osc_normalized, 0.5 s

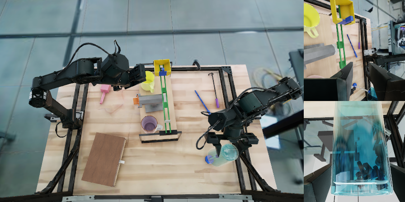R -207 -278 293, -70 2 -71, -3 -100 0, 68. L 80 56 372, 28 -69 -66, -7 -70 71, 23. Camera -304 5 1036, 40 1 -92, -1 -100 -2

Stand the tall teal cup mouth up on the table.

[0.019, 0.035, 0.055, 0.074, -0.031, -0.017, 0.31, 0.002, -0.002, 0.000, 0.002, -0.001, 0.006, -0.60]
